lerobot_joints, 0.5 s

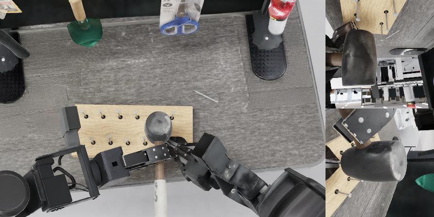R joints -4 -27 44 -86 -19 5 9, 409 -35 51, 60 65 -47, 74 -68 0, 2. L joints -15 28 -37 -79 96 47 -9, 378 -9 118, 22 -92 -31, -1 -32 95, 21. Camera 162 7 1112, 29 -3 -96, -11 -99 0
{"right_j1.pos": -4.3, "right_j2.pos": -27.5, "right_j3.pos": 44.2, "right_j4.pos": -85.8, "right_j5.pos": -18.8, "right_j6.pos": 5.2, "right_j7.pos": 8.7, "right_grip.pos": 2, "left_j1.pos": -14.8, "left_j2.pos": 28.2, "left_j3.pos": -36.5, "left_j4.pos": -79.3, "left_j5.pos": 96.1, "left_j6.pos": 46.7, "left_j7.pos": -9.5, "left_grip.pos": 20}

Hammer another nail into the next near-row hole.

{"right_j1.pos": -4.5, "right_j2.pos": -27.4, "right_j3.pos": 44.4, "right_j4.pos": -85.4, "right_j5.pos": -18.5, "right_j6.pos": 5.0, "right_j7.pos": 8.8, "right_grip.pos": 0, "left_j1.pos": -14.7, "left_j2.pos": 28.4, "left_j3.pos": -37.3, "left_j4.pos": -78.1, "left_j5.pos": 95.2, "left_j6.pos": 46.9, "left_j7.pos": -9.4, "left_grip.pos": 0}
